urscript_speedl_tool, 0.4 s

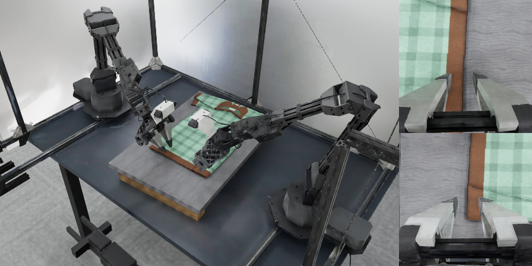R 0 838 925, -49 81 33, 56 0 83, 27. L -117 856 1012, 48 82 -30, -56 2 -83, 28. Camera 989, 0 62 79, 100 0 0

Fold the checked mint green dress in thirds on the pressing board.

speedl(in_tool([-0.001, 0.000, 0.000, 0.00, 0.00, 0.01]), a=5) # right
rq_move(140) # right
speedl(in_tool([0.000, 0.001, 0.001, 0.00, 0.00, 0.00]), a=5) # left
rq_move(139) # left
